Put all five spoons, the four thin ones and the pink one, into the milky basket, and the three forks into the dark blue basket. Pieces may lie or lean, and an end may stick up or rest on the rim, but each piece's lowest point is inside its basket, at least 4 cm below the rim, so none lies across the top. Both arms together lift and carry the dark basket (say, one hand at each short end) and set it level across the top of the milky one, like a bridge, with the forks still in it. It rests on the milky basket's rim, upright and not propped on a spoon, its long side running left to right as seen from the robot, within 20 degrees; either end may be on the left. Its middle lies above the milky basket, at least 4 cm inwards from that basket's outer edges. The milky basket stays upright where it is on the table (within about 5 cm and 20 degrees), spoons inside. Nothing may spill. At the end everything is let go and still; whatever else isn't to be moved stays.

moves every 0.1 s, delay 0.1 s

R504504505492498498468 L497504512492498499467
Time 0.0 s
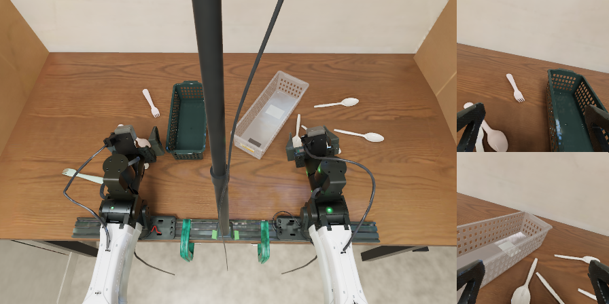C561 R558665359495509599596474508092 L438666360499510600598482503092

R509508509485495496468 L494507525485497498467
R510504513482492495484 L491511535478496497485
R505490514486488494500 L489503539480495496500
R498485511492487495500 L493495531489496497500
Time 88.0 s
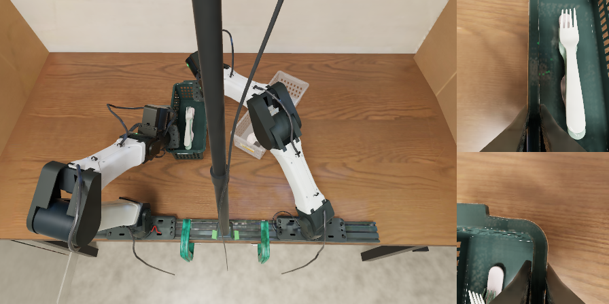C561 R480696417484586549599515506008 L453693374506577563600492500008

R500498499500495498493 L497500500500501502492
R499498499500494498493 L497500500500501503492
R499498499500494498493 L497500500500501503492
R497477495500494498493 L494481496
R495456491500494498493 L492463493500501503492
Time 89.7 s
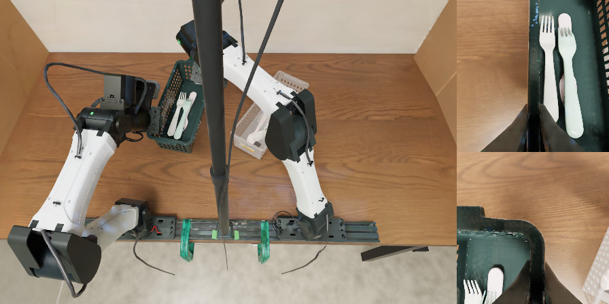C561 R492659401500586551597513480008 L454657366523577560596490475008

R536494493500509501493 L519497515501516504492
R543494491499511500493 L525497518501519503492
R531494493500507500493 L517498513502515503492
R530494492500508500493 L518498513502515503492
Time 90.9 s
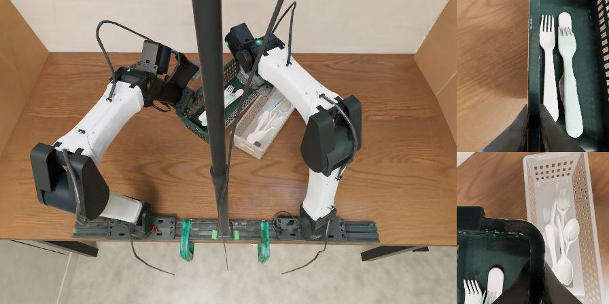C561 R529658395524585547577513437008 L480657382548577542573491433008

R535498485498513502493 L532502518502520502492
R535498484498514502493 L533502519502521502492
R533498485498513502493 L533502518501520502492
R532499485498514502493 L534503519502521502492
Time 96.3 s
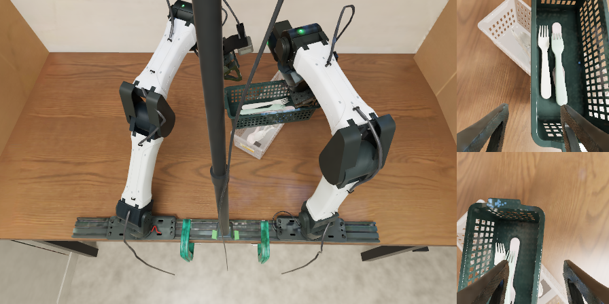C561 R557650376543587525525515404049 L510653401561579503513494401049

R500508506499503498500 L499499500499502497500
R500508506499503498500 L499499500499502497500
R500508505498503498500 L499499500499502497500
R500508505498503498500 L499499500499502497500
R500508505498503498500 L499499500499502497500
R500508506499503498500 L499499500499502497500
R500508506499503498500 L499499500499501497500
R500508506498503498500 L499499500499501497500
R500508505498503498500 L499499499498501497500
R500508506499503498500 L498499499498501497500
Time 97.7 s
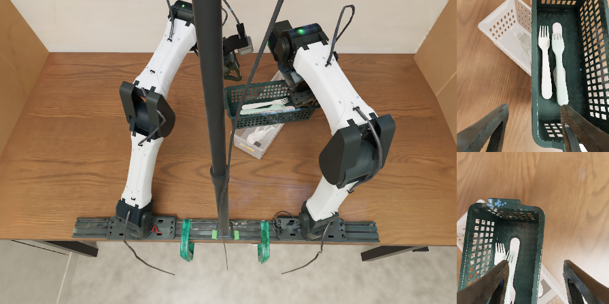C561 R557650376543587525525515404049 L510653402562579504512495401049

R500508506499503498500 L498498499498501497500
R500508505498503498500 L498498499498501497500
R500508505498503498500 L499498499498501497500
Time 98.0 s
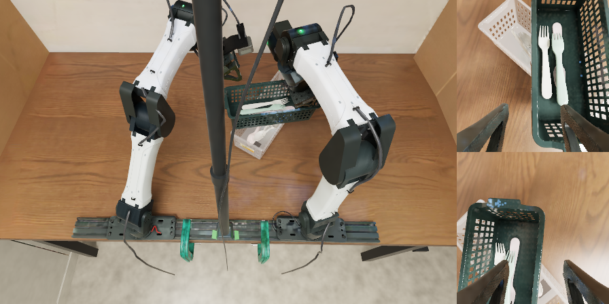C561 R557650376543587525525515404049 L510653402562579504512495401049

done
